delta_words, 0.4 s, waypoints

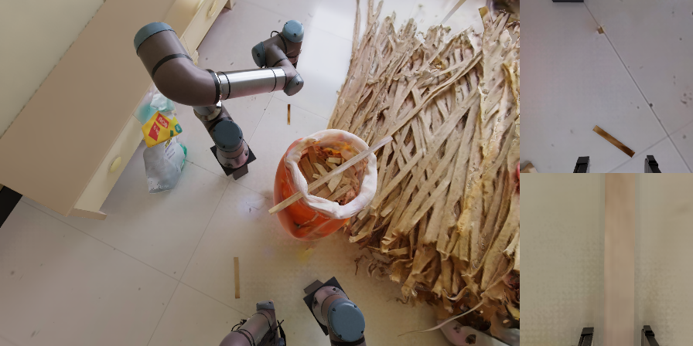R -53 1479 -430, 0 100 0, -78 0 63, 40. L 114 1069 715, -1 100 0, -53 0 84, 46. Camera 1490, 0 97 26, 100 0 0

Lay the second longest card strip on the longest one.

R left 1 up 1 tipaway 0 close 7 L right 0 open 1
